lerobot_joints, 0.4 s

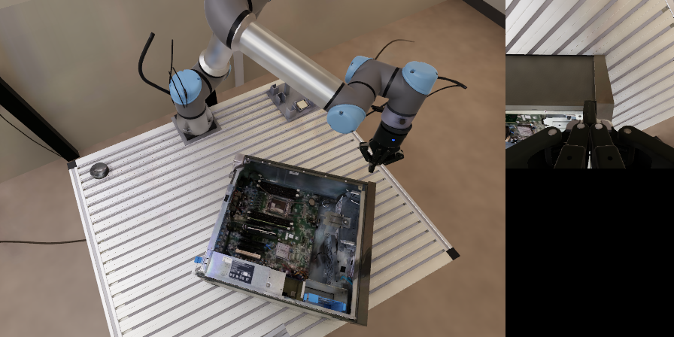R joints 117 -64 78 -109 -105 69, 588 375 219, 20 -19 -96, 68 73 -1, 0. Camera 769 -145 997, -41 22 -89, 48 88 0
{"j1.pos": 117.4, "j2.pos": -64.2, "j3.pos": 77.8, "j4.pos": -108.9, "j5.pos": -104.7, "j6.pos": 68.7, "grip.pos": 0}

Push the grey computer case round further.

{"j1.pos": 112.3, "j2.pos": -64.5, "j3.pos": 78.5, "j4.pos": -109.8, "j5.pos": -103.7, "j6.pos": 63.6, "grip.pos": 0}
